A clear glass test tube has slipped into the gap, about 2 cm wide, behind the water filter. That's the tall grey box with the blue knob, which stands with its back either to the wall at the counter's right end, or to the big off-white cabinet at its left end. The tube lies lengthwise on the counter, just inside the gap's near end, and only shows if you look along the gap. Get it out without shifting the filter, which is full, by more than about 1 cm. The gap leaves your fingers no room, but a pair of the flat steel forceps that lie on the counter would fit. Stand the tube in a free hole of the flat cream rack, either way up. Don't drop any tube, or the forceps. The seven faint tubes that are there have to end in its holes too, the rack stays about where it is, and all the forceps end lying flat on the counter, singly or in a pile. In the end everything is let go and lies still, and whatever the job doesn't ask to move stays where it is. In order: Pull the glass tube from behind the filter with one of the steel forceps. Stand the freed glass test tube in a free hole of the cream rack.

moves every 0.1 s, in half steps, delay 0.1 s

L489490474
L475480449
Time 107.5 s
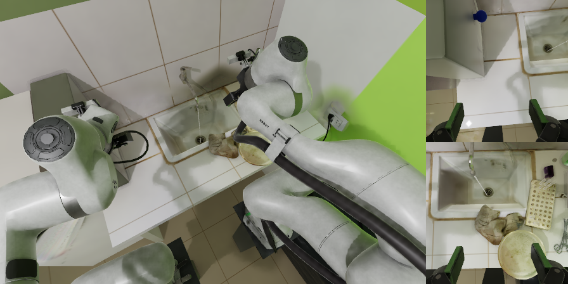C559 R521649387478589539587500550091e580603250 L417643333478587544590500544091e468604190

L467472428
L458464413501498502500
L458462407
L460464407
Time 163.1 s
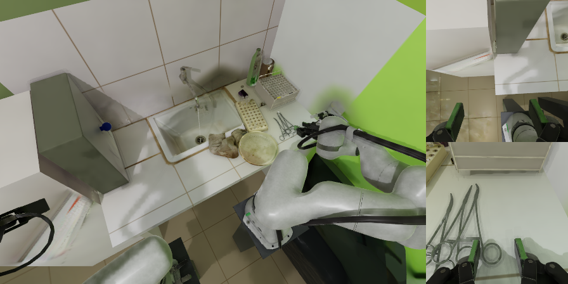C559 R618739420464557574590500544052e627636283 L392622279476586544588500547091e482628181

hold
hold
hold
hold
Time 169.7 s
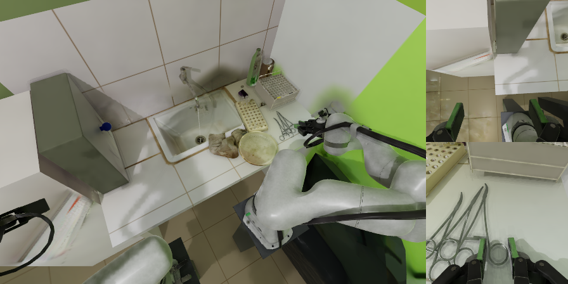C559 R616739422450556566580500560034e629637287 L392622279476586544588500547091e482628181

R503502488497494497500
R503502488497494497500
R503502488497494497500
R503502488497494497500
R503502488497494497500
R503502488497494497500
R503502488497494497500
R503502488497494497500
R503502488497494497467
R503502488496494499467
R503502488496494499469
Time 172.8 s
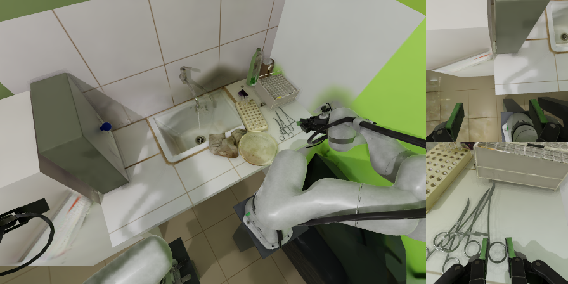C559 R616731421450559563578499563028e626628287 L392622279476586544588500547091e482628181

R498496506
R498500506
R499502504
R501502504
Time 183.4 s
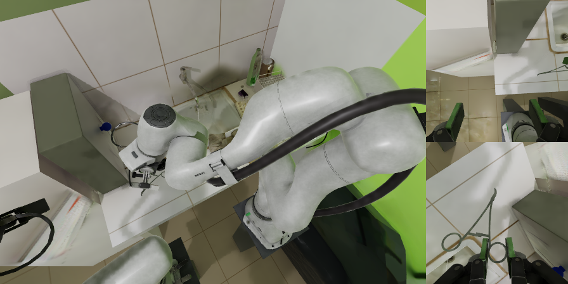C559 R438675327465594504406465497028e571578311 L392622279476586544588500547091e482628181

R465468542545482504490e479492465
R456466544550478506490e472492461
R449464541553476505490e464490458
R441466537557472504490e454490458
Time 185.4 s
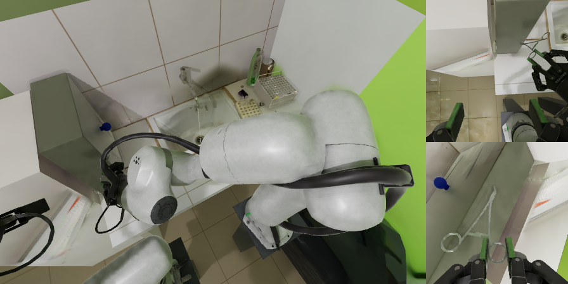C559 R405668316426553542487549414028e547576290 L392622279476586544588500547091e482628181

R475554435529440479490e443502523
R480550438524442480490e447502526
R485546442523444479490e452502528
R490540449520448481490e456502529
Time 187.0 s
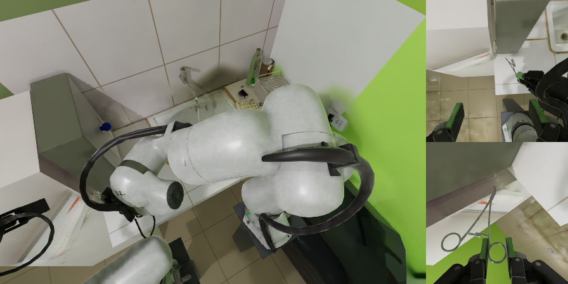C559 R405684299421561509554575463028e533577296 L392622279476586544588500547091e482628181

R496496493493498496490
R497496495492498498490
R497496497
hold
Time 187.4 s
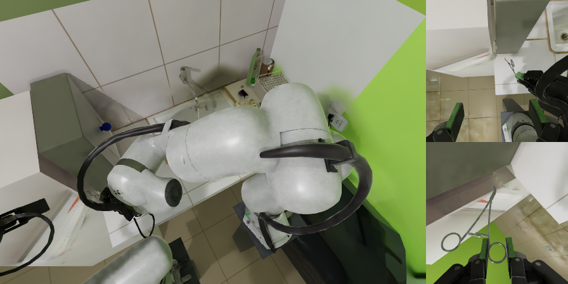C559 R404684299422562507556574462028e533577297 L392622279476586544588500547091e482628181

hold
hold
hold
hold
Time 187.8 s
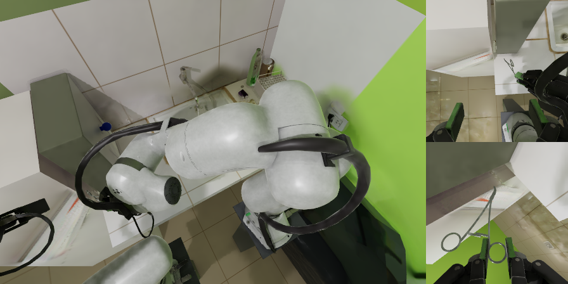C559 R404684298422562506556573461028e532577299 L392622279476586544588500547091e482628181

hold
R485526500500502500490
R468550501498504499490
R453574503498506501490e439538712
R460574509496506499490e443538700
R463594514493506494490e427558704
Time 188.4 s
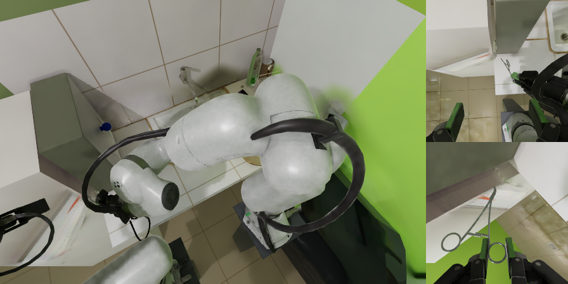C559 R399686297420559508552576460028e529579310 L392622279476586544588500547091e482628181

R466602511492504491490
R465590505494504492490
R466578503495504495490
R465562505497506495490
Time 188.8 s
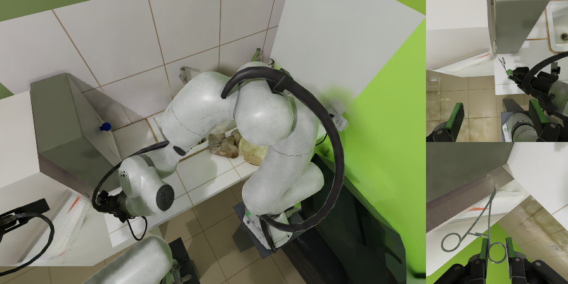C559 R395697299421561507553573457028e521585329 L392622279476586544588500547091e482628181

R468548510501506496490
R476536510503504497490
R480530511505504497490
R484526512505504497490
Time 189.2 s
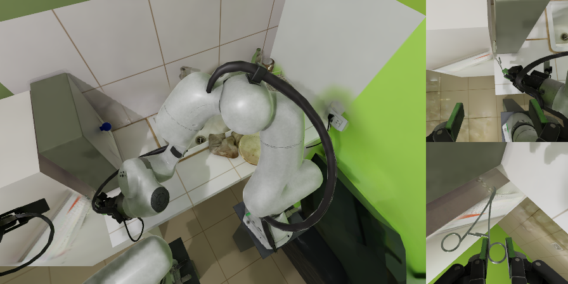C559 R392702299422562507552571454028e515591337 L392622279476586544588500547091e482628181

R484526512505504497490
R486526513507504498490
R486528513507504498490
R486528513507504498490
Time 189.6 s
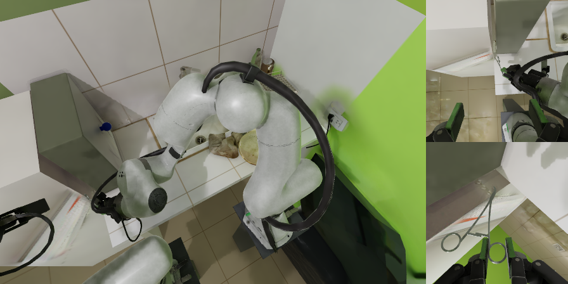C559 R389705300422562508552571453028e513593339 L392622279476586544588500547091e482628181

R488524511505504497490
R493518510505502497490
R495514509507502498490
R497512510507502498490
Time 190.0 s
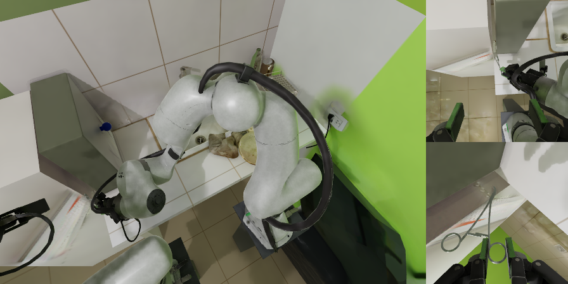C559 R388706300422562509551571451028e512595340 L392622279476586544588500547091e482628181

R498512508507502498490
R498512508507500498490
R500510506505500497490
R501508504
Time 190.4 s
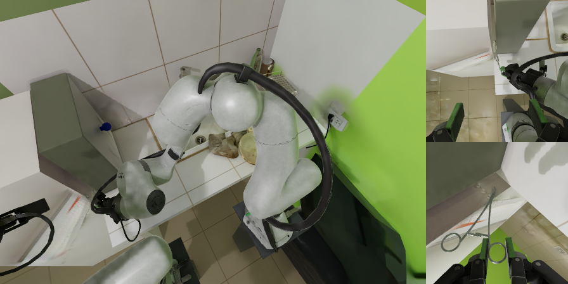C559 R388707301422562510551572453028e511595340 L392622279476586544588500547091e482628181

R501504504
hold
hold
hold
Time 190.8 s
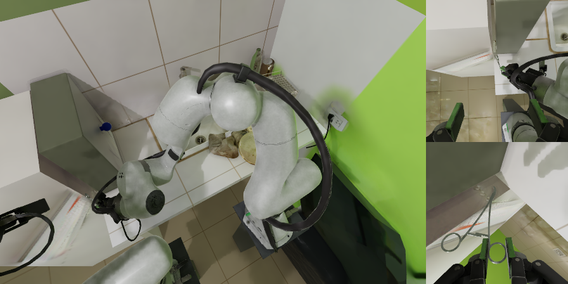C559 R388708302423563510552572454028e511596341 L392622279476586544588500547091e482628181

hold
R493500504502504499490
R485502508505508497490
R478502512505510497490
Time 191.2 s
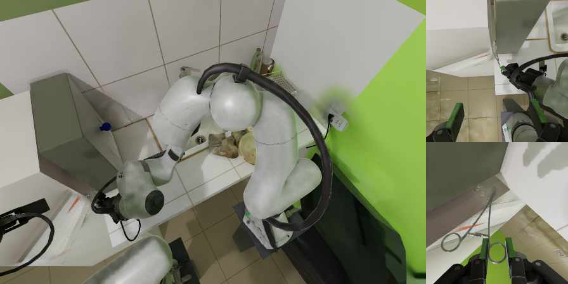C559 R388708302423563512552572453028e510596340 L392622279476586544588500547091e482628181

R475504516502512499490
R474504519500512500490
R473508523500514500490
R470510525500516500490
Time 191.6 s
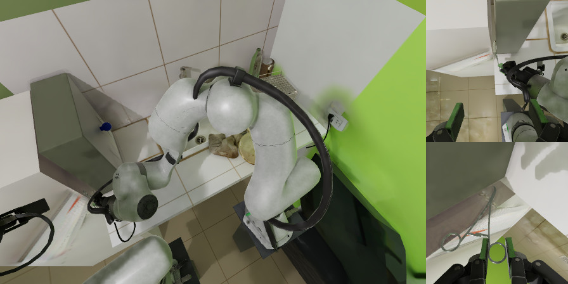C559 R384708305425563518549572451028e508597339 L392622279476586544588500547091e482628181

R468512524502516501490
R467514522503516503490
R467516522503516503490
R468518524505514504490
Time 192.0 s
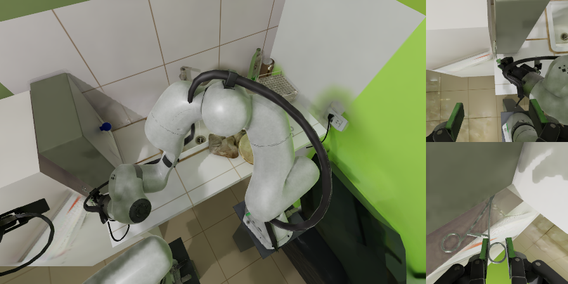C559 R379710309426562526544574448028e505599339 L392622279476586544588500547091e482628181

R468520524507514506490
R472522525509510507490
R474524524510506509490
R475524522513504512490
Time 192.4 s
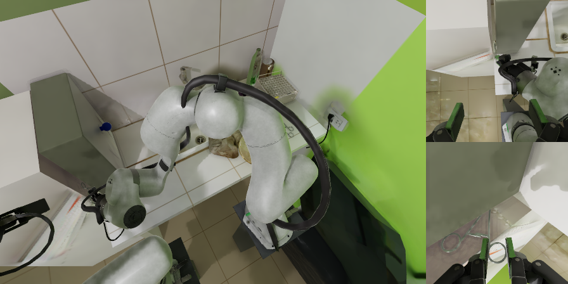C559 R376713313427560534540577450028e501603339 L392622279476586544588500547091e482628181

R477524521515502513490
R478522519515500515490
R479520515513498514490
R483510510507498512490
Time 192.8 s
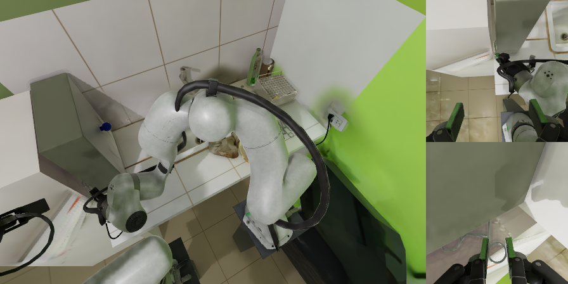C559 R374717316426554540536583457028e497606339 L392622279476586544588500547091e482628181

R483508508505498512490
R483504508505500512490
R486504506507500512490
R486506506507498512490
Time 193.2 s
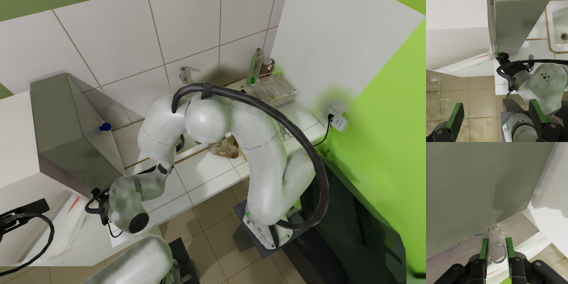C559 R373719319424550542534585461028e495608339 L392622279476586544588500547091e482628181

R484508506507498512490
R484508506505498512490
R486504504503498511490
R488500499499498510490
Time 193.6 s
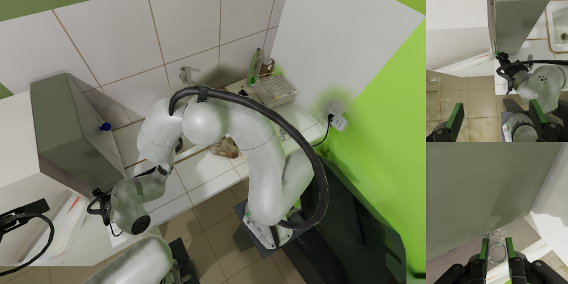C559 R372721320423546544533588465028e494610339 L392622279476586544588500547091e482628181

R490496497498498508490
R491494495498498508490
R491492495498498508490
R493494496498498508490
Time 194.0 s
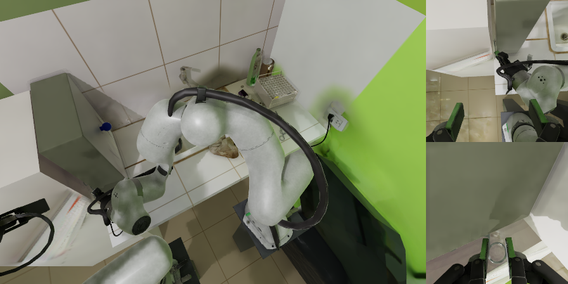C559 R372721320423546544532588465028e493611339 L392622279476586544588500547091e482628181

R495496496498498506490
R496498499
hold
hold
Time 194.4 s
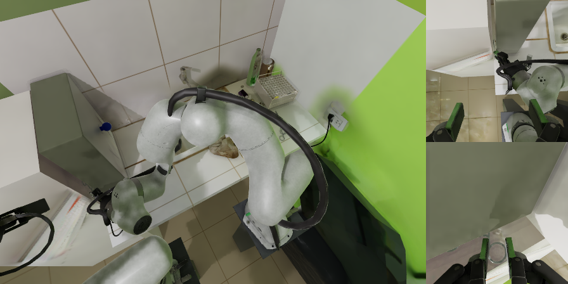C559 R371721320421544543530589465028e493611339 L392622279476586544588500547091e482628181

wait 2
R500504500
R500510500
R500514500
R500516500
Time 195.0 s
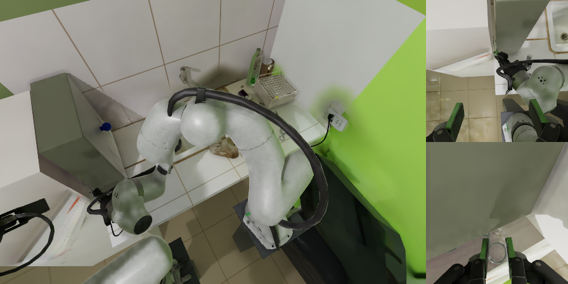C559 R371721320421544543530589465028e493611339 L392622279476586544588500547091e482628181

R500518500
R500516500
R498512499
R498506499
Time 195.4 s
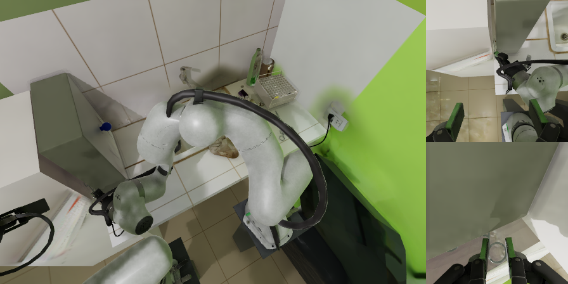C559 R371724320421544543530589465028e492612339 L392622279476586544588500547091e482628181

hold
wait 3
R502496494496500499490
R506492487493500496490
R510486480488500492490
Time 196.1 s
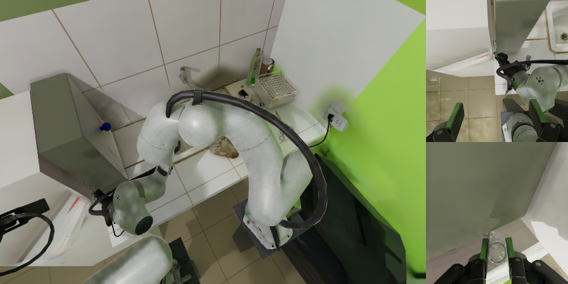C559 R371724319421544543530589464028e492613339 L392622279476586544588500547091e482628181

R514480473482500491490
R518474472479500488490
R522470473477500485490
R525468472476498483490
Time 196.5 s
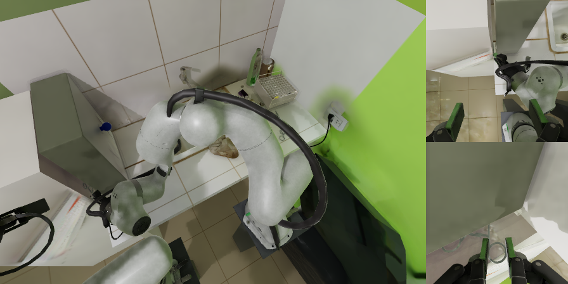C559 R371722316423549540531585457028e493611340 L392622279476586544588500547091e482628181

R528468468478496483490
R530468467478494483490
R533470466480494484490
R529476471487494488490
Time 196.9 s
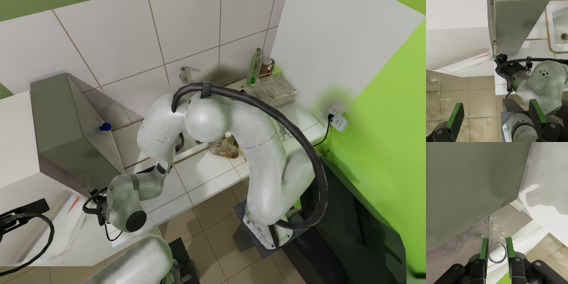C559 R373719313426557534536577448028e496609340 L392622279476586544588500547091e482628181

R525482478492494491490
R523488486496496493490
R521490491498496493490
R521490493498496493490
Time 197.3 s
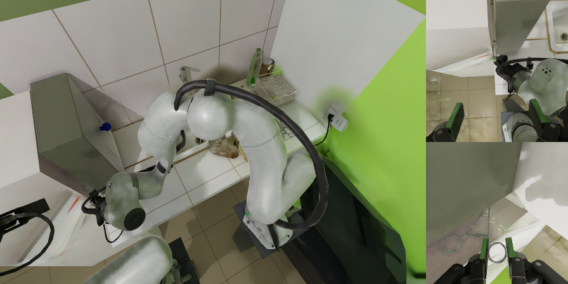C559 R374718311426559532537576446028e497607341 L392622279476586544588500547091e482628181

R520490495498496493490
R518490497
R515492500
R508494502
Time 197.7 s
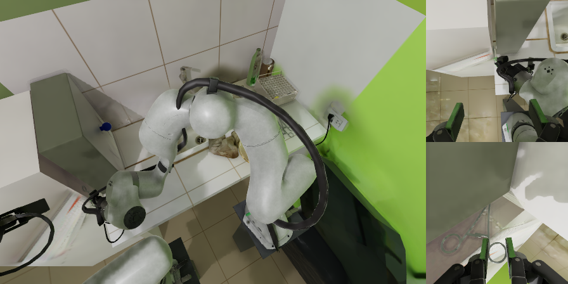C559 R376717310427562530540574446028e499606341 L392622279476586544588500547091e482628181

R504498501
hold
hold
R496502499
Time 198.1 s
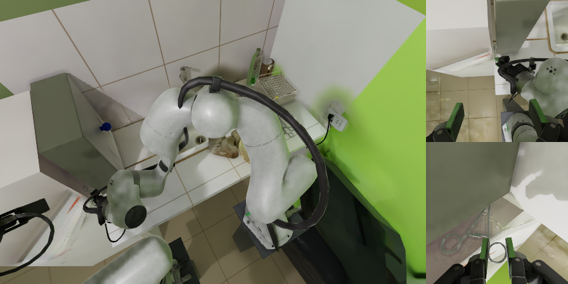C559 R376717311427562530541574446028e500605341 L392622279476586544588500547091e482628181

R496500499
R496500499
R496500499
R496500499
R496500499
R496500499
R500500492498498499490
R504500485494496498490
R513500477494490498490
R522498475493486496490
R530496475495482496490
R535494479497482497490
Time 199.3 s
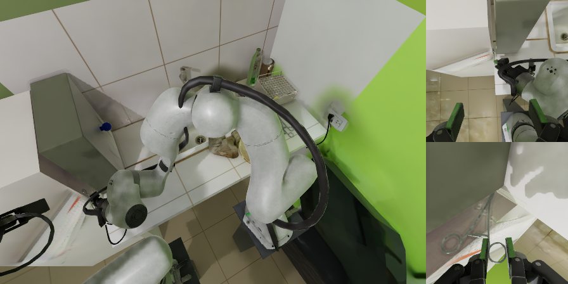C559 R377717307427564525544571445028e500605341 L392622279476586544588500547091e482628181

R531496486498486499490
R531496488498484499490
R529496487498484499490
R527496487498484499490
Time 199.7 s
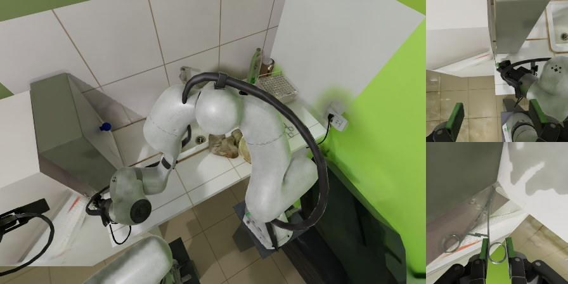C559 R381716304427566518549569447028e502603342 L392622279476586544588500547091e482628181

R523496492500488500490
R521496491500488500490
R522496490500488500490
R524496488500486500490
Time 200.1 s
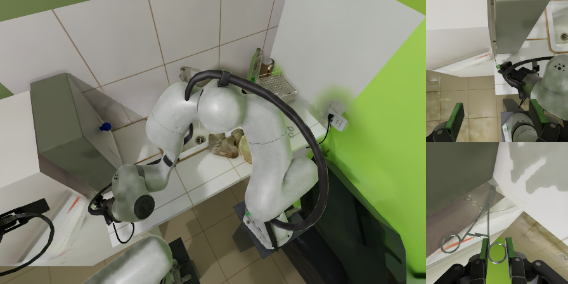C559 R383716302427567513552568448028e504602343 L392622279476586544588500547091e482628181

R524496490500488500490
R520496495502490501490
R515498498502494501490
R511498499
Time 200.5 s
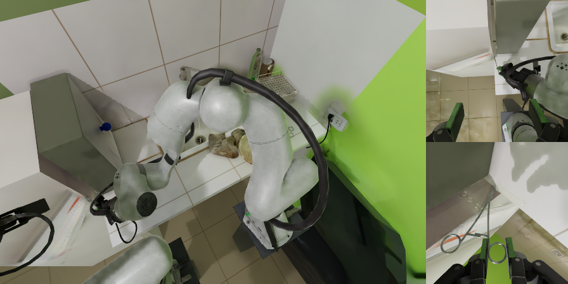C559 R385715301427567510555567450028e505602343 L392622279476586544588500547091e482628181

R508498500
R508498500
R508498500
R508498502
R505496504
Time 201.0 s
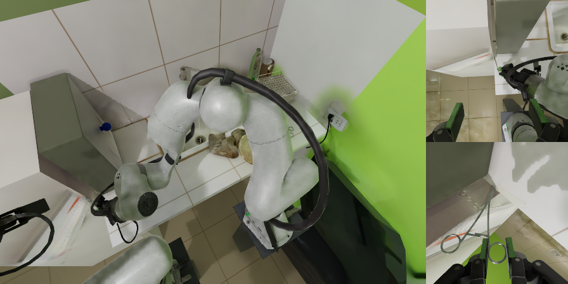C559 R385716301427567510555567451028e505601343 L392622279476586544588500547091e482628181

R503496503
hold
hold
hold
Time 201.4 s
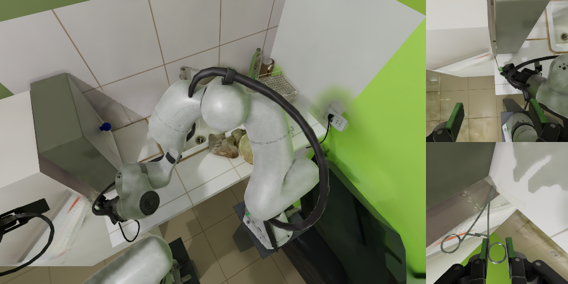C559 R386715301426567509556568452028e506601343 L392622279476586544588500547091e482628181

hold
hold
hold
hold
